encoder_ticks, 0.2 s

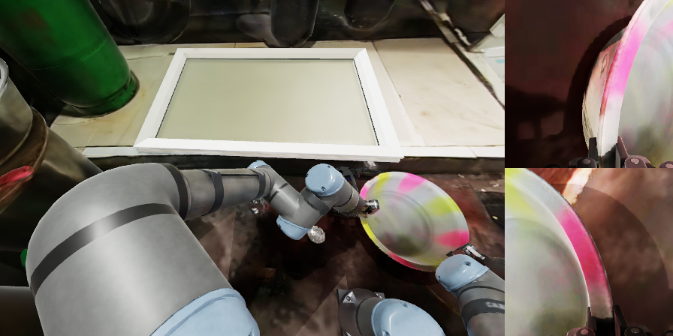R joints -133 -66 -154 -32 105 11, 173 -559 92, 38 -2 -92, -73 -61 -29, 17. L joints -133 -115 -115 -12 63 -50, 287 -317 92, 0 -62 -79, 0 -79 62, 17. Camera 74 0 754, 49 7 -87, 7 -100 -4
530,1295,296,1679,3238,2172,17,530,734,745,1915,2768,1475,17

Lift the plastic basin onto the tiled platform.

530,1304,313,1651,3239,2167,0,530,745,754,1890,2771,1474,0
